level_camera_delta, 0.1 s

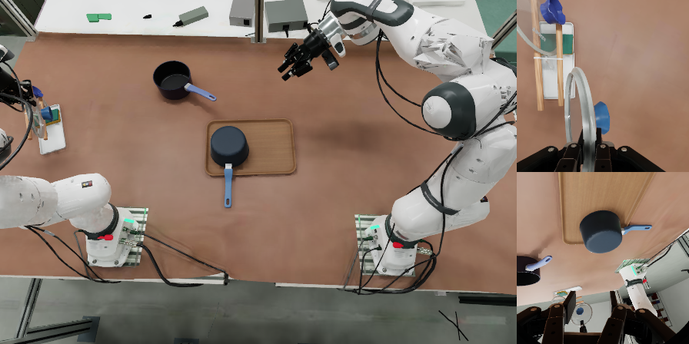R 94 818 708, -72 60 -35, 25 -25 -94, 46. L -783 859 605, 9 100 3, 94 -10 34, 14. Camera 1153, 1 93 38, 100 -1 0

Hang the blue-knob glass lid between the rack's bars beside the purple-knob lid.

R500500500500500500499 L478501506497497506486
